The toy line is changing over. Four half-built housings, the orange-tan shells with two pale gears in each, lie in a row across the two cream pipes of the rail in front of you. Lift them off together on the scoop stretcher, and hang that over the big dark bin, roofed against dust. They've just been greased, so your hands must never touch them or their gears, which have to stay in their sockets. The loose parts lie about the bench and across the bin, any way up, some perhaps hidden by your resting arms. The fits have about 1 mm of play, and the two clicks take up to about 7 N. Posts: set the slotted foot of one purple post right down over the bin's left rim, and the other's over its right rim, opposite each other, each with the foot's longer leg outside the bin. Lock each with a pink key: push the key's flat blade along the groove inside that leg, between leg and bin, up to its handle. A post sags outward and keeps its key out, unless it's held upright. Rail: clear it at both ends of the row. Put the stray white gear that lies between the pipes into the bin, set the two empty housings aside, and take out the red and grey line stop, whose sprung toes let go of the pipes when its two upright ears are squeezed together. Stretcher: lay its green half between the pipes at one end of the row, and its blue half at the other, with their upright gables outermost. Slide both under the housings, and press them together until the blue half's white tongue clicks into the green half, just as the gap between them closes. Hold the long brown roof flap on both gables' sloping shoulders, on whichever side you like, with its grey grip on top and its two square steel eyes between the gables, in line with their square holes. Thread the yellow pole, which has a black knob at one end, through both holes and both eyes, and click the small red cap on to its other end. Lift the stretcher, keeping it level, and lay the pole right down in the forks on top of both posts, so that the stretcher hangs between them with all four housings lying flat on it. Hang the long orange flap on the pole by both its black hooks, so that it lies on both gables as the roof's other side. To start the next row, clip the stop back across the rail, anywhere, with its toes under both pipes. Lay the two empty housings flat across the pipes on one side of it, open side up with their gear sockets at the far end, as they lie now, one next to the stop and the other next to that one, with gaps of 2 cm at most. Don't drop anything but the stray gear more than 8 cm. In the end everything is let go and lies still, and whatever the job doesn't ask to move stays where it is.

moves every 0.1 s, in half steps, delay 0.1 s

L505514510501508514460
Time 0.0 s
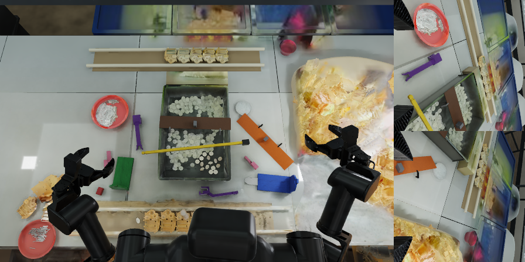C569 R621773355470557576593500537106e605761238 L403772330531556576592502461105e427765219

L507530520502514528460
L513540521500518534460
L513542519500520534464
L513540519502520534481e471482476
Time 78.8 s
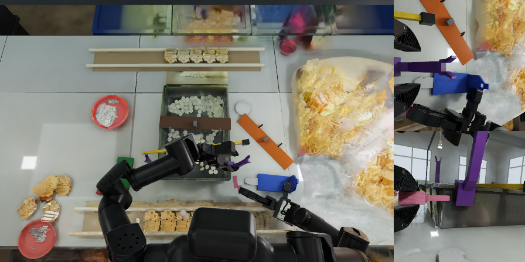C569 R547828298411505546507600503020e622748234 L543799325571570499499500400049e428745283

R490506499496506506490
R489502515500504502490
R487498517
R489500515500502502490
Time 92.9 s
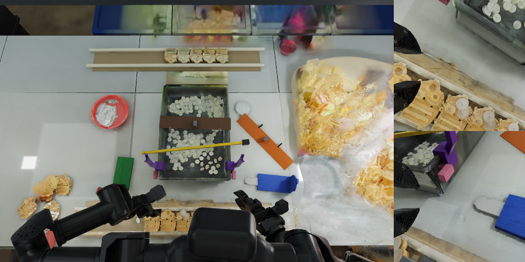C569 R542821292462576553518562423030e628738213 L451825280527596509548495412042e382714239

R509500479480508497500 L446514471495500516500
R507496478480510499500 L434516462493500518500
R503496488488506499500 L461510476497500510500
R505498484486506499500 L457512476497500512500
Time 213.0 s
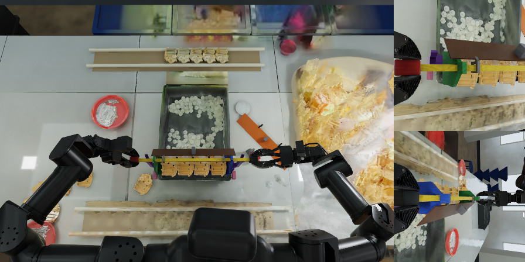C569 R554781324404526499499503600024e633730249 L435782323547588499501498400023e380701245

R499492514 L505494520
R499492512 L505494516
R498492508 L503494512
R498492504 L502492508
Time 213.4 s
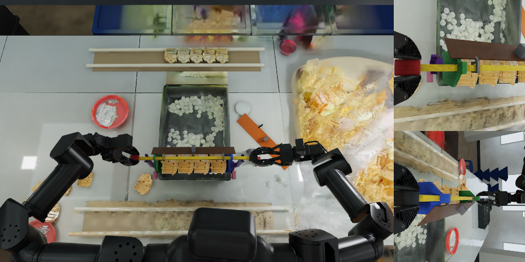C569 R554781326404526499499503600024e632731250 L435782325547588499501498400023e381701247

R498492504 L504492508
R498492504 L504494508
R498494502 L502494508
R498496502 L502496506
R498496500 L502496504
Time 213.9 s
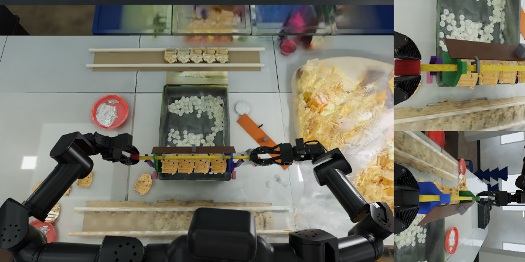C569 R554781326403526499499502600024e632731251 L435781326548588499501499400023e381701247

hold
hold
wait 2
R500508500502500500490 L502508502502502500490
R502516502506500500490 L504518504506500500490
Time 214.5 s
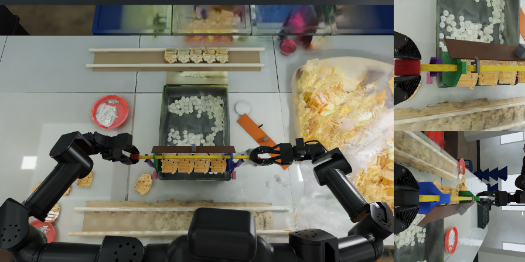C569 R554781326403526499499502600024e632732251 L435781326548588500501500400023e381701247

R502522500 L504524500
R500524498 L502524492
R500524498 L500524494
R500524500 L500522494
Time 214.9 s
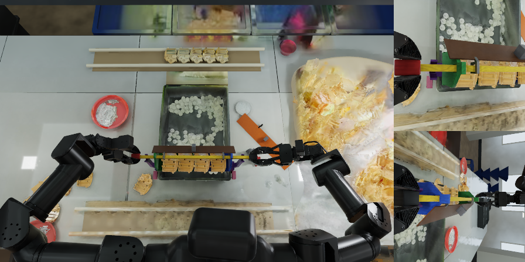C569 R554784326403526500499499600024e630734251 L436784327548588503501503400023e381702247

R502518500 L502516494
R502514500 L502514496
R502514500 L502514496
R500514500 L500514494
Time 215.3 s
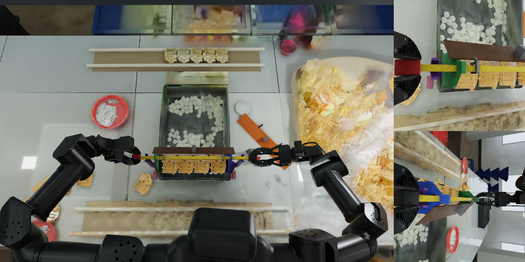C569 R554786326403526499499499600024e629736252 L436787327548588503501503400023e381702248

R500514500 L500514494
R502514500 L502514496
R502514500 L502514496
R502510500 L500510496
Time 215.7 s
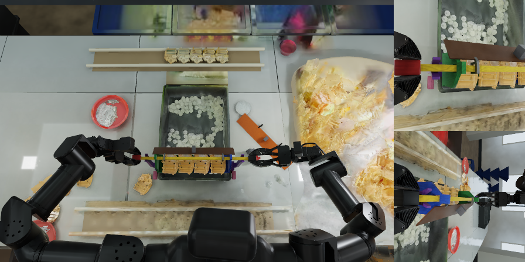C569 R554788326403526499499499600024e628737252 L436789327548588503501503400023e381703248

R500506500 L500506496
R500506500 L500506494
R502506498 L500506494
R502506498 L500506494
R502506500 L500504496
R500506500 L500504496
R500506500 L500504496
R500504498
R502504498498502498532 L500502496500500500520
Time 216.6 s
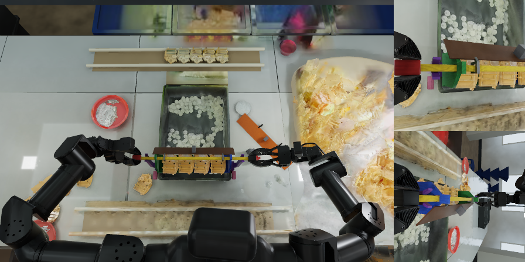C569 R554788327403525499499499600024e628737252 L436789327548588503501503400023e381703248

R502502498498502498533 L498500496500500500520
R502502498500500498528 L498500496498500500517
R504500502500500500512 L496498498498500500507
R510478503 L488482499
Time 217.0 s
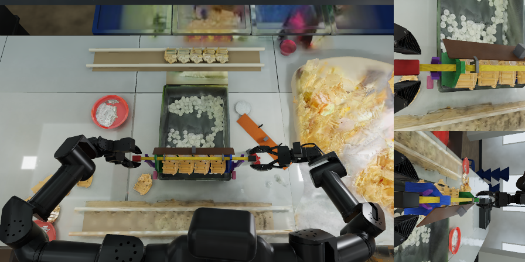C569 R554789326403526499499499600053e629736251 L436789327548588502501502400041e381703248

R514456505 L480464499
R518434507500510496500 L474442503
R519424509500518492500 L476430505
R525454511499524488500 L484430507
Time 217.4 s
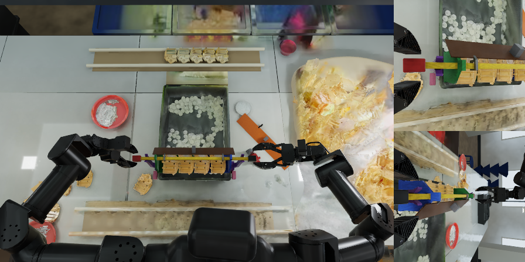C569 R556779327404527504505500600055e633729249 L433782326548588501500501400041e381701246

R525486519497530486500 L492434504
R531524522497530486500 L496460502
R538542528499526486500 L496484502
R531542522497520490500
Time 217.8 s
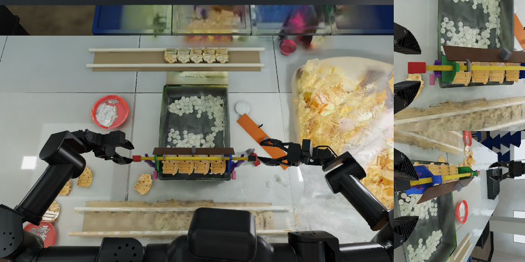C569 R562778333410536524525499597055e639718244 L431772327548588502500502400041e380699244

R531544524497518490500
R538552530499518490500
R540558534501520490500
R523538519500514492500
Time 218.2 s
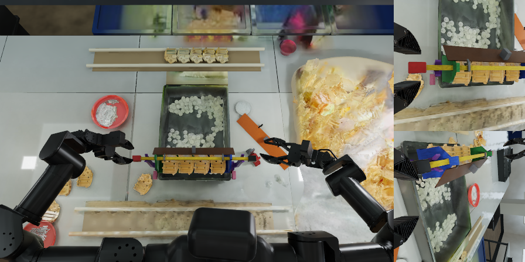C569 R569788339416542536538497592055e639719243 L431772327548588502501502400041e380699244

R523536519500512492500
R532546528501514490500
R538558534501518490500
R523534521502512494500
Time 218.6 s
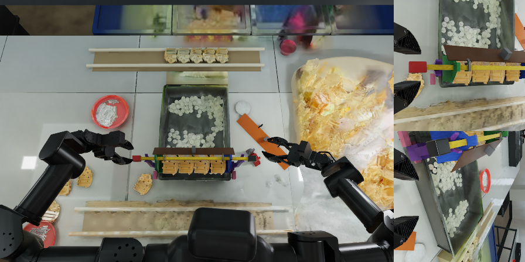C569 R574797343423546544547494588055e638722244 L431772327548588502501502400041e380699243

R525534521502512492500
R534548530501516488500
R538560534501520488500e482538497
R523534521502512494500e488528495
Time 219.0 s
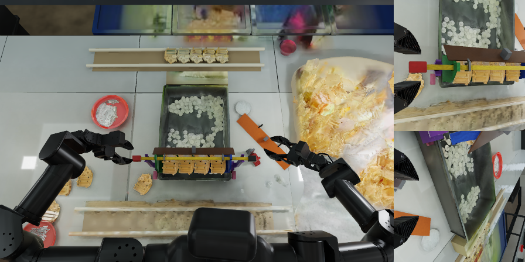C569 R580805349431551552555489583055e636727244 L431772327548588502501502400041e380699243

R523534519502514494500
R534548528505518488500
R534558528505518486500
R529560522503518486500
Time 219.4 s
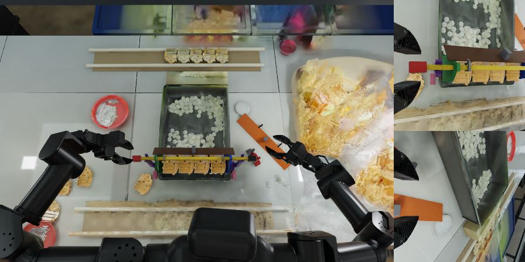C569 R585814354441553561563482576055e633733244 L431772327548588502501502400041e380699243

R523552521503518486500
R517546515503514488500
R513536511504512492500
R510530507504510492500
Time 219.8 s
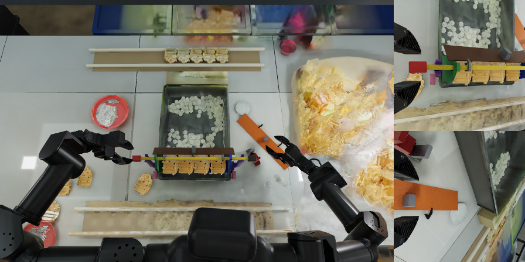C569 R589824357453556568569474568055e629738245 L431772327548588502501502400041e380699243

R508526504502506494500
R506524500500506496500
R508518502502506496500
R504514500
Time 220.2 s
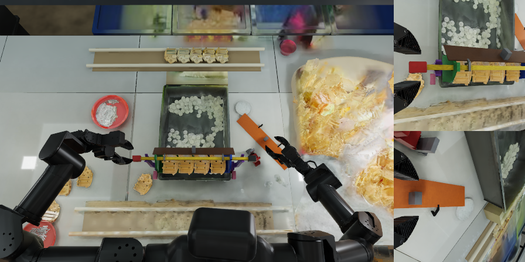C569 R590829358459557571571470564055e627741245 L431772327548588502501502400041e380699243

R504514500500502496500
R506512502500504496500
R504510502
R502510502502504498500
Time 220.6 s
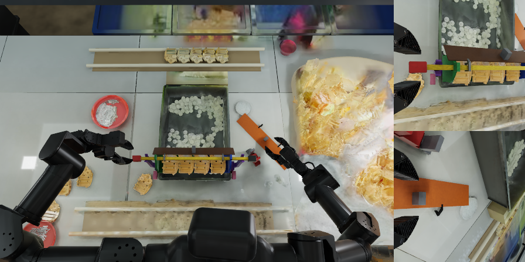C569 R590831358462557572571469563055e626742245 L431772327548588502501502400041e380699243

R504508502
R504504500
R506502500
R504502500
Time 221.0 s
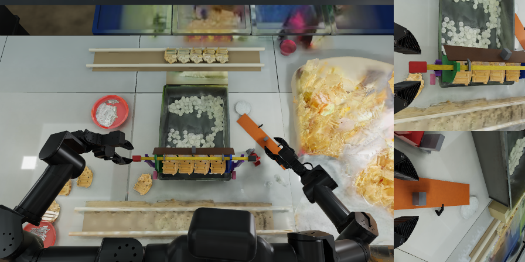C569 R590832359463557573572468561055e625743246 L431772327548588502501502400041e380699243

R504502500
R504500500
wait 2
R495512514
R489520525
R485518527
R491512523
R493512520
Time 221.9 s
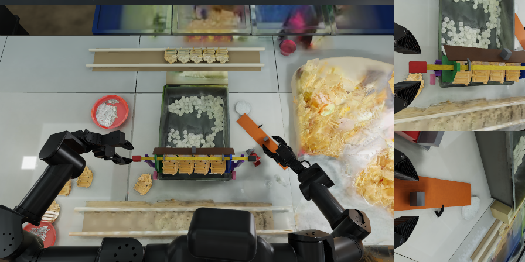C569 R589836362463557573572468561055e622746248 L431772327548588502501502400041e380699243

R493510516
R493508514
R495506512
R493506512
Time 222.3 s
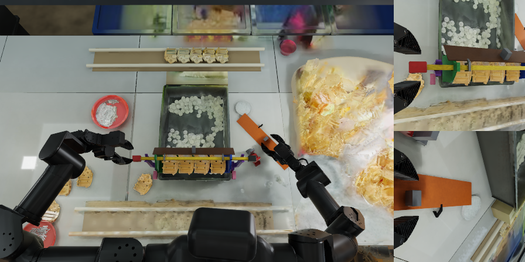C569 R588838365463557573572468561055e618749251 L431772327548588502501502400041e380699243

R495508512
R495506510
R496502506
R498500504
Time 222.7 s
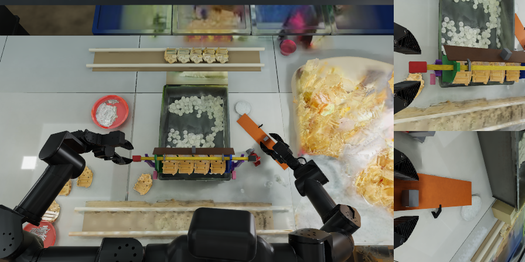C569 R587840367463557573572468561055e616750253 L431772327548588502501502400041e380699243

hold
hold
hold
hold
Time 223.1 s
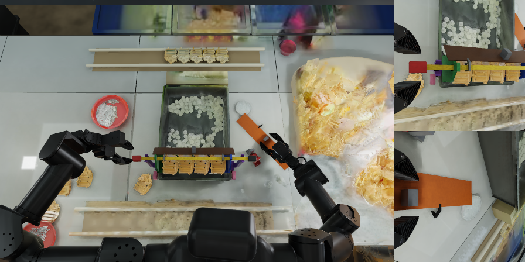C569 R587840367464557573572468561055e616750253 L431772327548588502501502400041e380699243

R498498500500500498460
R498500500500500498460
R498498500500498500460
R502500500500500500472
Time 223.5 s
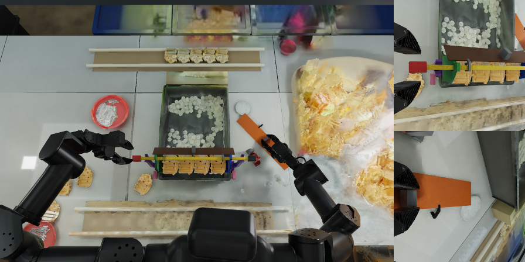C569 R586840367463557573572467561027e616750253 L431772327548588502501502400041e380699243

R502500500500500500475
R500500500500500500475
R500500500500500500475
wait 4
R500474500
R500448500
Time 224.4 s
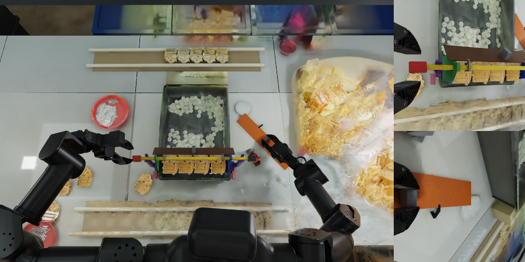C569 R587839367464558573572468562026e617749253 L431772327548588502501502400041e380699243

R498416502
R494400502
R490386501
R488378499
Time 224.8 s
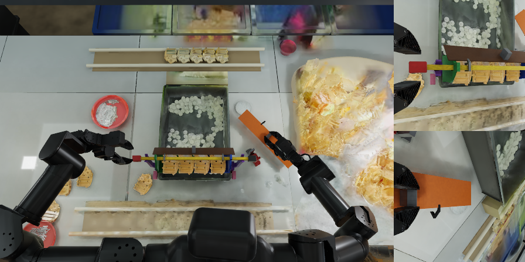C569 R587824367464558573572468561026e626740249 L431772327548588502501502400041e380699243

R480376495
R475376491
R463382484502488498490
R457384480502480496490e527440488
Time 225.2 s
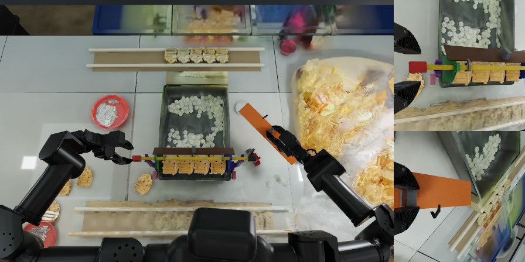C569 R583801365463558572571468562026e635727246 L431772327548588502501502400041e380699243

R443394475504472496490e520448493
R434400472506468496490
R426416462506468494490
R420420462508468492490
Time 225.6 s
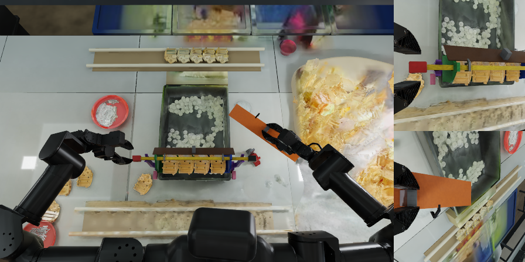C569 R571781358451559565557465575026e640717245 L431772327548588502501502400041e380699243

R424438462508474494490
R436450469508480496490
R442460471506482496490
R461470482504488498490
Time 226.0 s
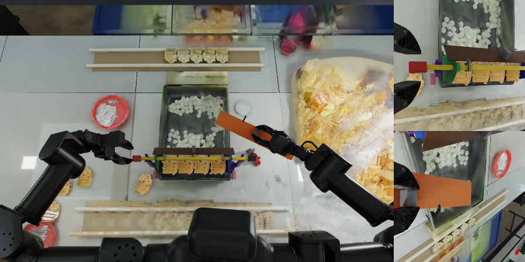C569 R557771351444559558541460582026e641712245 L431772327548588502501502400041e380699243

R457470482506488500490
R449468475508486498490
R436462467508482498490
R457474478506486498490
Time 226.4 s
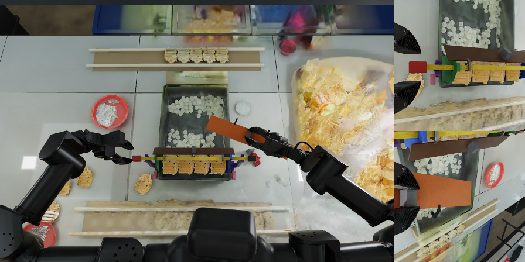C569 R548765346439558554533456584026e640713246 L431772327548588502501502400041e380699243

R457474480506490500490
R448470473506490498490
R434462466508486498490
R455472478506490500490e491524511
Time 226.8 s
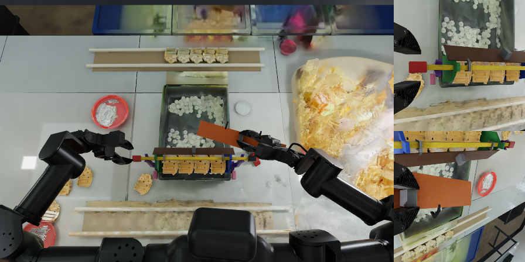C569 R539760341436558551525453584026e639715248 L431772327548588502501502400041e380699243

R455474478506490500490e491526511
R449470475508488500490
R434460466512482499490
R457474478508488500490
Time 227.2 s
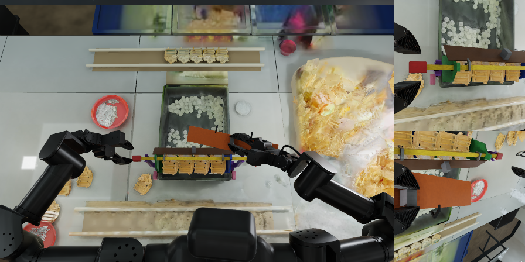C569 R529755336433556549518448584026e637720251 L431772327548588502501502400041e380699243

R457476476506490500490
R448474473508490500490
R432466464510486501490
R455478476508490502490
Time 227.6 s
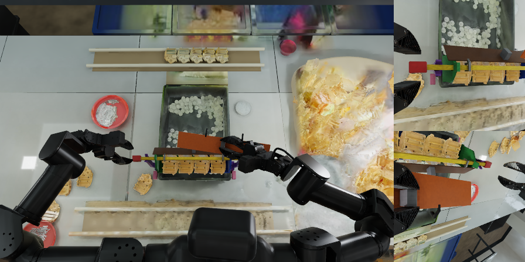C569 R519750331430554546511444582026e634724256 L431772327548588502501502400041e380699243

R453482475510490501490
R444484471512490501490
R430482460512484501490
R454488472508490502490
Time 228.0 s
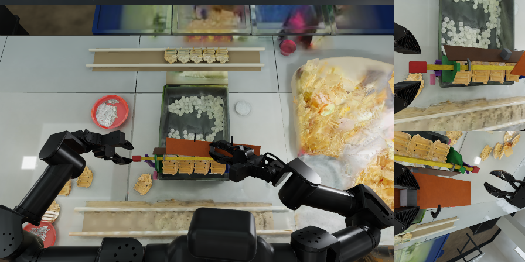C569 R509747326426550545506438578026e630728261 L431772327548588502501502400041e380699243

R457510474510490503490
R451528475514490503490
R442546461512486503490
R465530476506492504490
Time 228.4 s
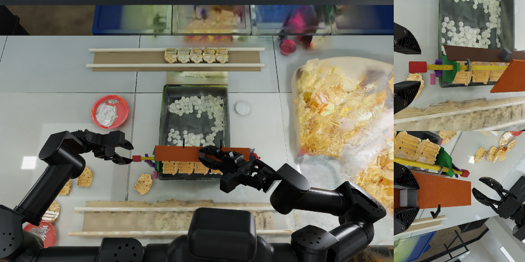C569 R499749321422544544501431572026e627732263 L431772327548588502501502400041e380699243

R479544483
R483558491
R479576483498498500490
R485552489
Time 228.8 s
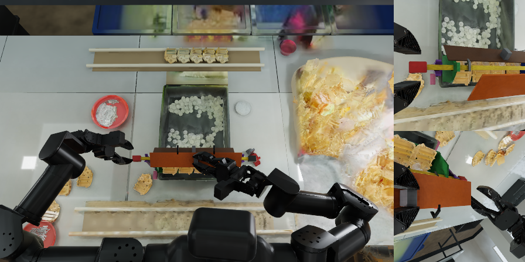C569 R494758318420542543501429571026e625736262 L431772327548588502501502400041e380699243

R492552492
R494552498
R496560496
R496548496
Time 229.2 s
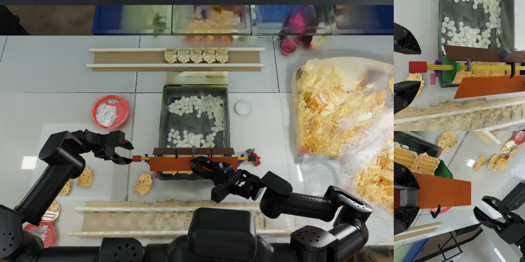C569 R493769317420543543500429571026e623739260 L431772327548588502501502400041e380699243

R498528498
R498522498
R498518500
R498522498
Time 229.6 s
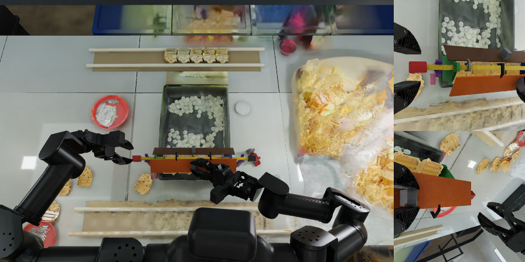C569 R492775316420543543500430571026e623740259 L431772327548588502501502400041e380699243

R498518500
R498516500
R498514500
R498514498
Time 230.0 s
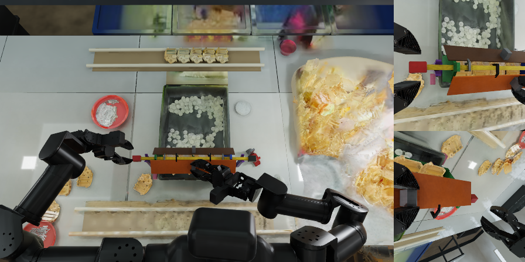C569 R492779316420543543500430571026e622741259 L431772327548588502501502400041e380699243

R498512498
R500508500
hold
hold
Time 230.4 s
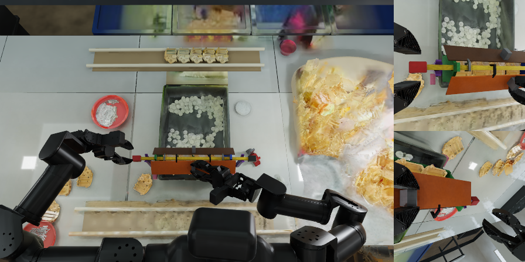C569 R492781316420543543500430571026e622741258 L431772327548588502501502400041e380699243

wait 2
R498508502498500500490
R498518504496502498490
R498514504
R498514500
